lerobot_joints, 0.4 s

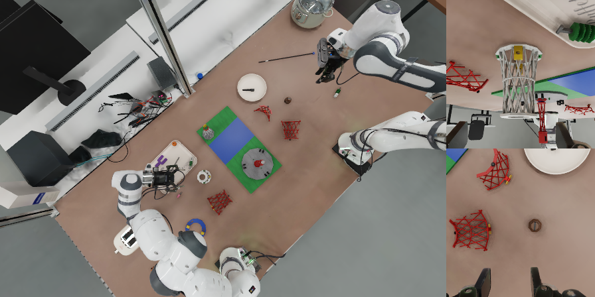R joints -11 -23 12 -130 13 108 -45, 438 -459 348, -1 13 -99, 69 -72 -10, 42. L joints -3 47 9 -79 -43 75 -32, 543 387 137, -59 -64 -50, 74 -67 -1, 84. Camera 409 205 1181, 10 -9 -99, -68 -74 0
{"right_j1.pos": -10.6, "right_j2.pos": -22.8, "right_j3.pos": 12.4, "right_j4.pos": -130.1, "right_j5.pos": 13.4, "right_j6.pos": 107.9, "right_j7.pos": -45.1, "right_grip.pos": 49, "left_j1.pos": -3.2, "left_j2.pos": 46.7, "left_j3.pos": 8.7, "left_j4.pos": -78.7, "left_j5.pos": -42.9, "left_j6.pos": 75.5, "left_j7.pos": -32.0, "left_grip.pos": 99}

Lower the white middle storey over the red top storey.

{"right_j1.pos": -10.6, "right_j2.pos": -22.8, "right_j3.pos": 12.4, "right_j4.pos": -130.1, "right_j5.pos": 13.4, "right_j6.pos": 107.9, "right_j7.pos": -45.1, "right_grip.pos": 49, "left_j1.pos": -8.1, "left_j2.pos": 42.8, "left_j3.pos": 8.7, "left_j4.pos": -90.5, "left_j5.pos": -45.1, "left_j6.pos": 83.5, "left_j7.pos": -29.5, "left_grip.pos": 100}
